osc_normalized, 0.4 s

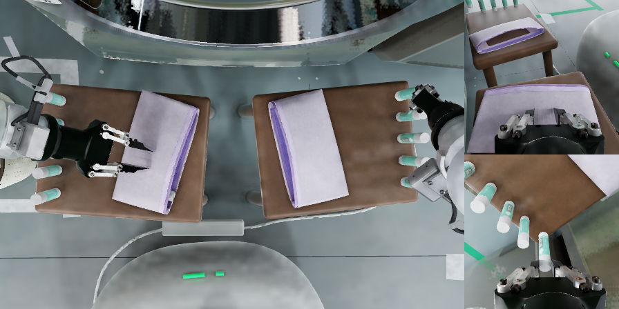R 539 -368 350, 43 -24 -87, 56 83 5, 18. L 424 113 287, -20 -68 -71, -96 29 0, 30. Camera 452 -2 956, -3 -6 -100, 0 -100 6

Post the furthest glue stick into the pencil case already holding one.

[-0.150, 0.192, 0.137, 0.260, 0.108, -0.166, 1.00, 0.000, 0.000, 0.000, 0.009, 0.008, 0.001, 0.38]
